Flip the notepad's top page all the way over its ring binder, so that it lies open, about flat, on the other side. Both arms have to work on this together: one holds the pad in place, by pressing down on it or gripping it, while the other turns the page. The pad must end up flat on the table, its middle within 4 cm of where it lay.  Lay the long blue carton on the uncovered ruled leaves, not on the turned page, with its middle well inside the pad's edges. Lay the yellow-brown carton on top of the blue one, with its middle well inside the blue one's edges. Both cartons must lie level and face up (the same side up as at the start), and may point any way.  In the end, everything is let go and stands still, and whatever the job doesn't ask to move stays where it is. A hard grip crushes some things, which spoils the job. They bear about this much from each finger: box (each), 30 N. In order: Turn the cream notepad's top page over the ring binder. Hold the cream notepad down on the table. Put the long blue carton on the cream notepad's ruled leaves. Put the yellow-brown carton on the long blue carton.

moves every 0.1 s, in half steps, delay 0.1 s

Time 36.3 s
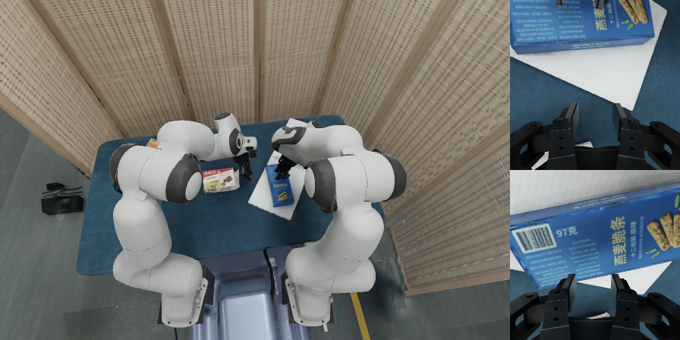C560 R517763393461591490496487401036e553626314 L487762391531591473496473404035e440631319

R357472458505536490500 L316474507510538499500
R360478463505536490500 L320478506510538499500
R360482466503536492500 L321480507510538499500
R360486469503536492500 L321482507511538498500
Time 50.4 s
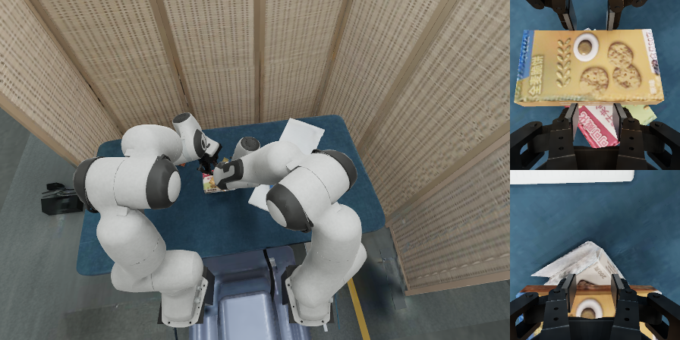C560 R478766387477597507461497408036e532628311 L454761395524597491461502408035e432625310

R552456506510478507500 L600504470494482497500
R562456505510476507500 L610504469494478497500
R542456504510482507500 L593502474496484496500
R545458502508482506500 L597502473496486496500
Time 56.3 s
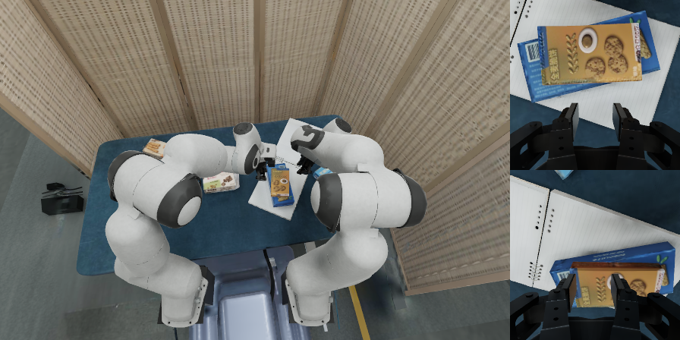C560 R550752396470595503494501400036e556621301 L510755387526596499492501400035e446626308

R504500480 L500496506
R504500480 L500494508
R503498483 L501492510
R502498485 L501492510
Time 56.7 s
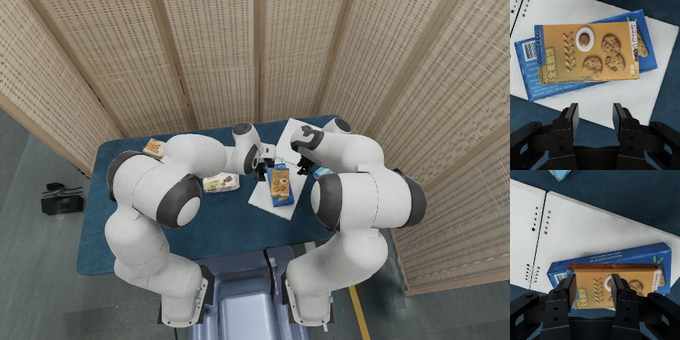C560 R550752395471596501494499400036e557621301 L510755386527596498492500400035e446626308

R500496489 L504492507
R499496490 L505496506
R497496494 L504498502
R500498497
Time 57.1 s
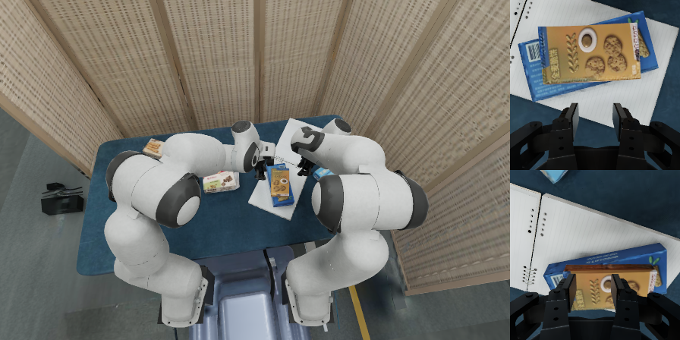C560 R550752393471596501493499400036e557621300 L510754387528596498491500400035e445626308

hold
hold
hold
hold
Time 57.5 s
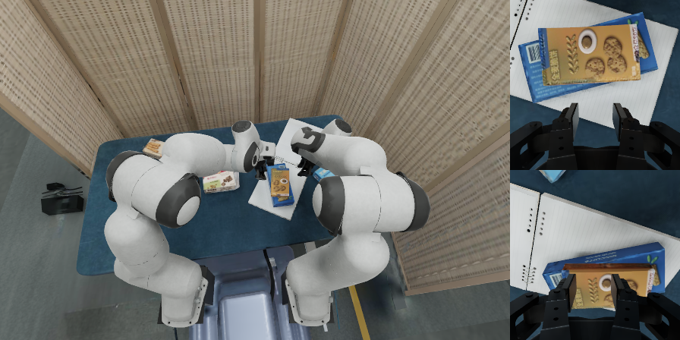C560 R550751393471596501493499400036e557620299 L510754387528596497491500400035e445626308

hold
hold
hold
hold
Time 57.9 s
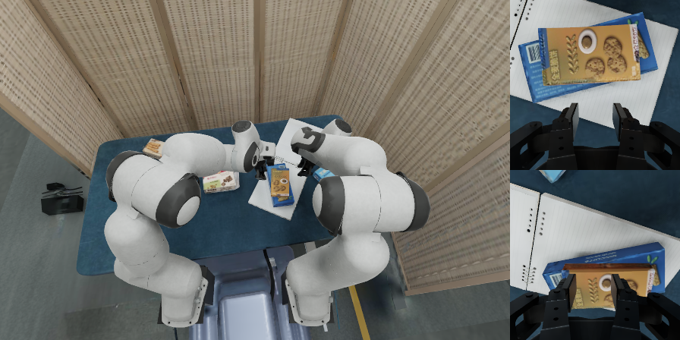C560 R550751393471596501493499400036e557620299 L510754387528596497491500400035e445626308

hold
hold
hold
hold
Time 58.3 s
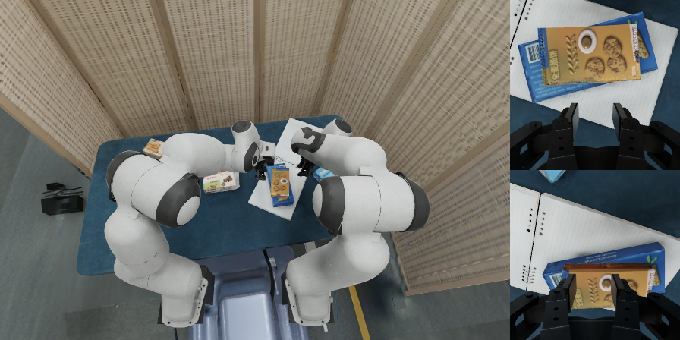C560 R550751393471596501493499400036e557620299 L510754387528596497491500400035e445626308

hold
hold
hold
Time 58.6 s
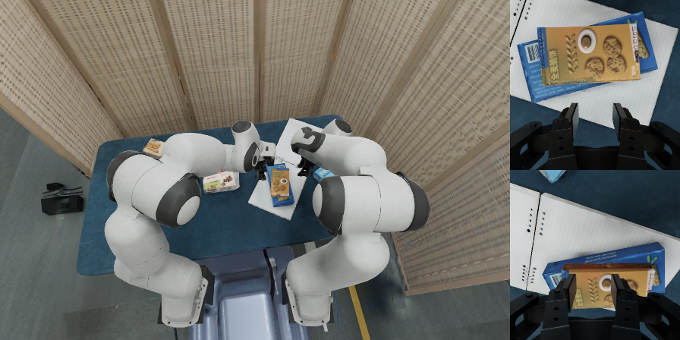C560 R550751393471596501493499400036e557620299 L510754387528596497491500400035e445626308

hold
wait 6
R498500504
R498500504
done
